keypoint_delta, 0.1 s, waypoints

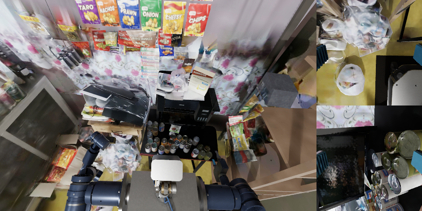R 479 1133 389, 2 36 93, -2 93 -35, 92. L -379 1141 503, -1 96 29, 100 1 -1, 92. Camera 1306, 2 79 62, 100 -3 0

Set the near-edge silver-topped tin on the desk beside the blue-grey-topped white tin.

R503493510495526499490509488
